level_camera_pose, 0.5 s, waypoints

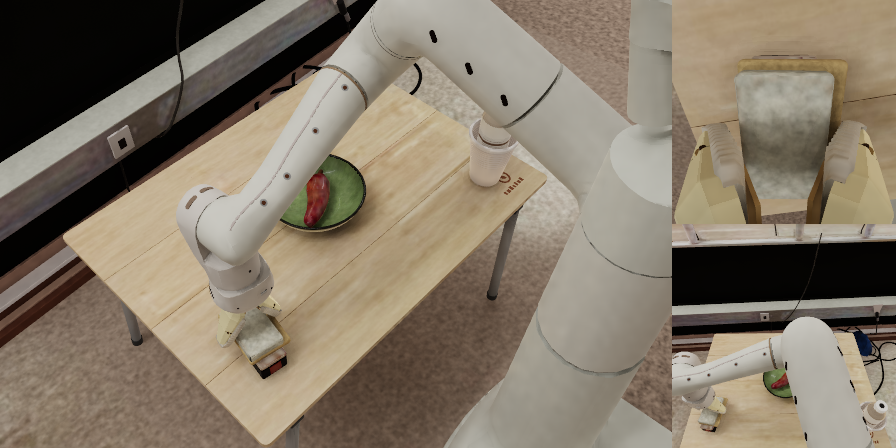R -146 963 558, 0 100 0, 81 0 59, 85. Camera 1027, 0 78 63, 100 0 0
R463741389500600500581500559085

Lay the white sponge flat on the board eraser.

R465727391500600499581500559086
